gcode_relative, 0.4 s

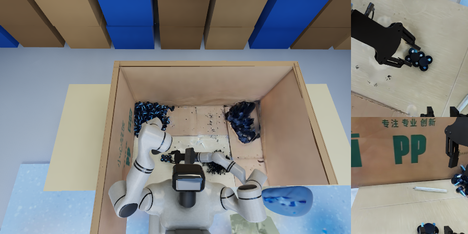R 226 69 72, 9 84 -54, 99 -11 0, 35. L 300 155 150, 0 1 -100, -37 93 1, 32. Camera 40 57 1237, 37 -2 -93, -1 -100 2

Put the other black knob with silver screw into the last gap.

T1 G91 G1 X0.7 Y-42.0 Z44.0 A-0.1 B-0.1 C-0.1 S35.5
T2 G91 G1 X0.0 Y0.0 Z0.0 A0.0 B0.0 C0.0 S31.5
